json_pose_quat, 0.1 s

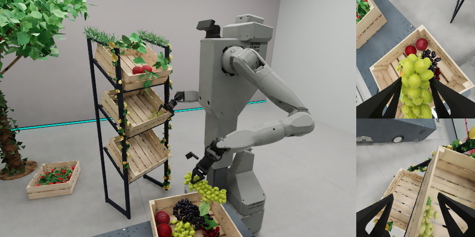R 345 -312 901, 74 23 -64, 67 -39 63, 88. L 379 418 811, 51 -14 -85, -60 -76 -23, 55. Camera 750 1244 1466, -31 -89 -34, -95 33 0
{"right": {"position": [0.345, -0.312, 0.901], "rotation": [0.138, 0.729, 0.535, 0.404], "gripper": 0.088}, "left": {"position": [0.379, 0.418, 0.811], "rotation": [0.024, -0.898, 0.343, -0.273], "gripper": 0.055}}

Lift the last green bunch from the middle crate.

{"right": {"position": [0.350, -0.340, 0.916], "rotation": [0.179, 0.771, 0.513, 0.332], "gripper": 0.090}, "left": {"position": [0.373, 0.457, 0.797], "rotation": [0.123, -0.893, 0.364, -0.232], "gripper": 0.043}}
